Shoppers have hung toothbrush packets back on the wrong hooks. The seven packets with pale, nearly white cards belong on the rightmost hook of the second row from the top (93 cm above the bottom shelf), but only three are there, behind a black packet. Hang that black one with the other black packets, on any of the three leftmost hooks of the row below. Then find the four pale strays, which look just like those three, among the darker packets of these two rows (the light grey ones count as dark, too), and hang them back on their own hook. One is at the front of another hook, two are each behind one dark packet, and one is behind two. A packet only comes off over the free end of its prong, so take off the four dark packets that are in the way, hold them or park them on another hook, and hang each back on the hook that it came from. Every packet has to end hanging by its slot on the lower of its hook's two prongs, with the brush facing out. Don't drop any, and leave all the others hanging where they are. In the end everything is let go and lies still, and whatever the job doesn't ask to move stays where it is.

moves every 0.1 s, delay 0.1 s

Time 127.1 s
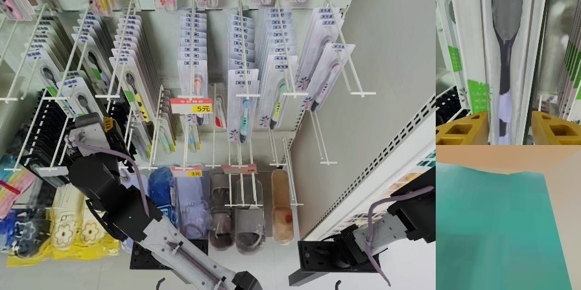C560 R647648359502556583600502496094 L430639346470502595595498530030

L513501488501509501500
L517502482500511501500
L514503475499506502500
L511502470499502504500
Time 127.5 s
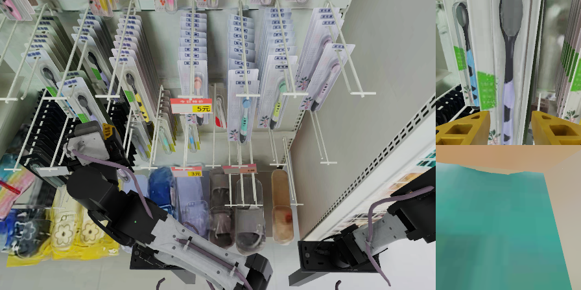C560 R647648359502556583600502496094 L431639339470500595595499530030

L501508472496498507500
L494518477493496508500
L496517486494498508500
L492520489494498507500
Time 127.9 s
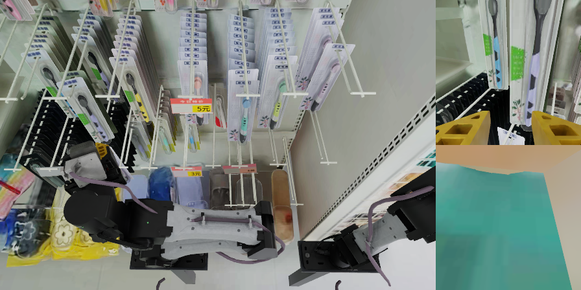C560 R647648359502556583600502496094 L427643330459503591591504541030

L487526489494497504500
L481532487493495503500
L483526489494496502500
L485528489493497502500
